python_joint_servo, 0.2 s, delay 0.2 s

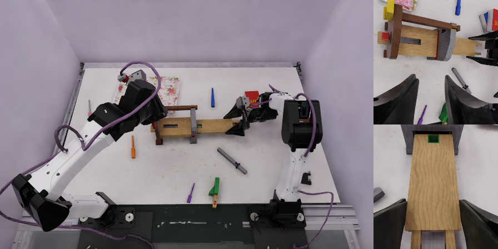R joints 0 124 79 -55 -76 -100, 366 -152 59, -3 97 -25, 100 3 1, 64. L joints -38 72 77 -46 -16 -49, 286 109 270, 74 -23 -63, 11 -88 45, 37. Camera -189 24 952, 53 -1 -85, 0 -100 0
right.servo_j([0.001, 2.163, 1.381, -0.954, -1.318, -1.739])
right.gripper.move(0.064)
left.servo_j([-0.669, 1.260, 1.344, -0.800, -0.286, -0.861])
left.gripper.move(0.037)

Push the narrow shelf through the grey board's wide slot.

right.gripper.move(0.023)
left.servo_j([-0.711, 1.231, 1.109, -0.600, -0.474, -0.716])
left.gripper.move(0.036)
